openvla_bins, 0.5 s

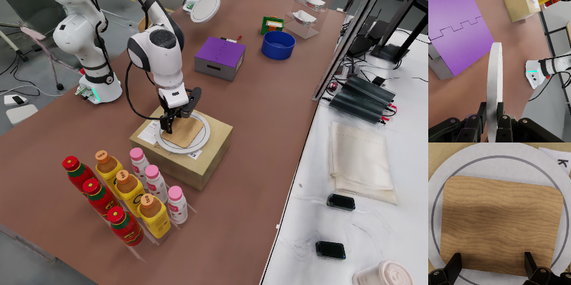R -153 -70 883, -3 59 81, -32 76 -57, 82. L -5 -833 1298, -50 87 5, -52 -25 -82, 14. Camera 841, 6 -59 -80

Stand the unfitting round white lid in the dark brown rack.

126 134 123 130 103 96 245 80 101 116 144 173 132 1
